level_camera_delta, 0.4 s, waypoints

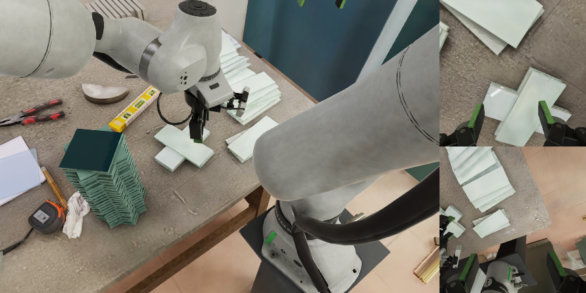R 227 388 684, -14 99 -7, 97 15 17, 91. L -44 648 536, -2 100 1, -18 0 -98, 75. Camera 710, 0 80 59, 100 -1 0

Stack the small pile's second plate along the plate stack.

R500500500 L580501507499439498499
